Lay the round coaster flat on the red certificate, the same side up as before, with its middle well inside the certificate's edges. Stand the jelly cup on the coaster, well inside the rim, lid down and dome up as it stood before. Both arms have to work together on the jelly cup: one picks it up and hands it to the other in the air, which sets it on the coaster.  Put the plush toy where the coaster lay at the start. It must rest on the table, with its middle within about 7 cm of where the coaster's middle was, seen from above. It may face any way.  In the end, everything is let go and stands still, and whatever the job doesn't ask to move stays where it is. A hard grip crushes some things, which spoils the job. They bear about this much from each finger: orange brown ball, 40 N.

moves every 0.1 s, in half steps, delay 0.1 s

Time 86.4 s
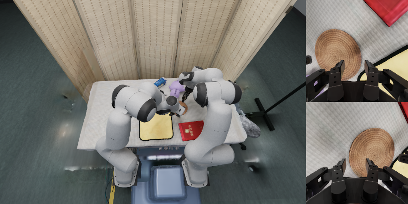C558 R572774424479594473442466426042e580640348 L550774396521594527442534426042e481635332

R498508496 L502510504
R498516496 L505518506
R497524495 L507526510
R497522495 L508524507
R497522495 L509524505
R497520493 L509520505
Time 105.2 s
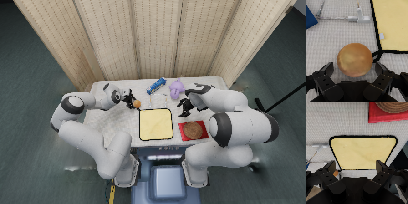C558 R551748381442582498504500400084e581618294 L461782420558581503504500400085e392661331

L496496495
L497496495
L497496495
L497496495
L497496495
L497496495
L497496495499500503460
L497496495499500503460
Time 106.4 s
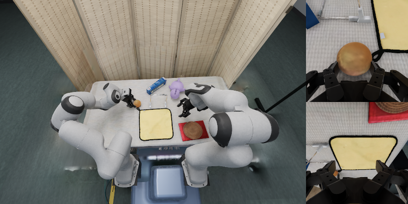C558 R551748381442582498504500400084e581618294 L460781420558582503504501400060e393660331

L500500496498500501460
hold
hold
hold
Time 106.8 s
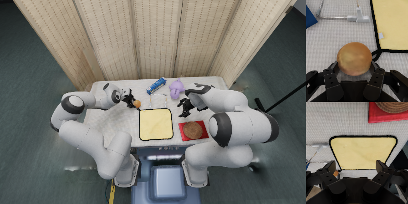C558 R551748381442582498504500400084e581618294 L461781419557582502504500400060e393658330

L507480497
L513460494
L532416483
L547376472
L568358456
L579356442
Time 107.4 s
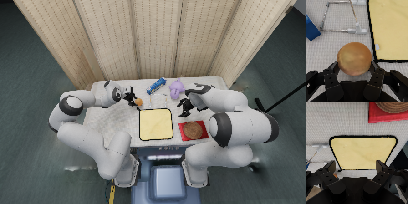C558 R551748381442582498504500400084e581618294 L468767418559581503504501400060e396652326

L602396424
L620432416
L636470413
L645488418
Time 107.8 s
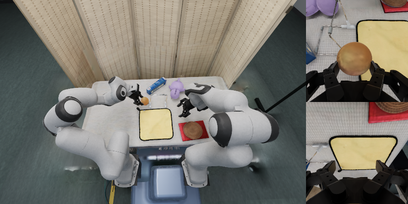C558 R551748381442582498504500400084e581618294 L485753406557582500502498400060e403641319

L647496423504496498490
L650496429504496498490
L651500435505496497490
L652504438506494499490
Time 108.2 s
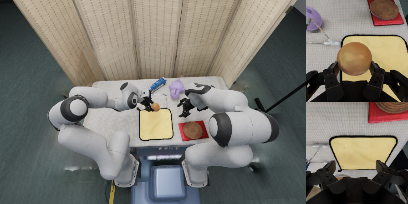C558 R551748381442582498504500400084e581618294 L505753393557582499502498400060e410637322

L640530446506494499490
L630554453505494502490
L595560472505496502490
L567554489504496500490
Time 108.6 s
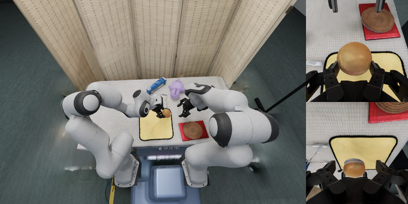C558 R551748381442582498504500400084e581618294 L529760380557582500502498400060e423636333

L535530510504494500490
L515510524504494498490
L505496531503494497490
L505492531503494497490
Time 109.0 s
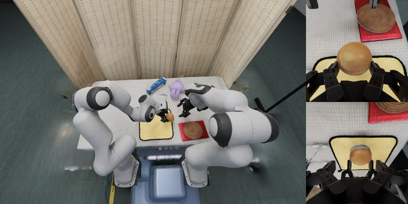C558 R551748381442582498504500400084e581618294 L532765377556583500501499400060e430637339

L506492528503494497490
L507492525503494497490
L507494521
L508496512
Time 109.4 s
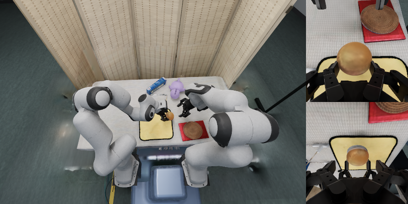C558 R551748381442582498504500400084e581618294 L532764380556583502504500400060e430637339

L506498504
L506500499
L504502498
hold
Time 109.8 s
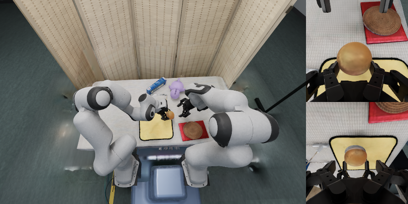C558 R551748381442582498504500400084e581618294 L533763381557582503505500400060e431637339

hold
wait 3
R494510501
R487518500
R471538500
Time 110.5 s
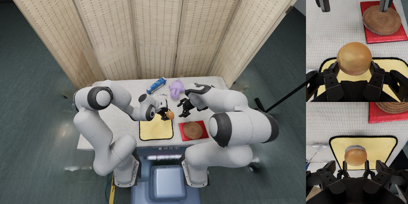C558 R551749381443582498504500400084e580618296 L533764381556582503504501400060e431637339

R461552501
R456554500
R458554500
R465546501
